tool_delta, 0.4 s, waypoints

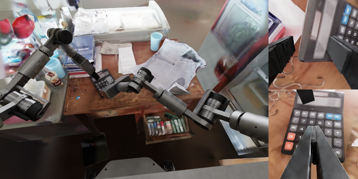R -136 601 415, -49 71 51, 73 1 69, 0. L -233 602 494, 29 95 7, 73 -17 -67, 59. Base. Head -5 57. Camera 639, 2 84 55, 100 -2 0

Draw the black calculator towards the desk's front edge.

R498500502500500500501 L499502503501500500499 B499500500 E501500
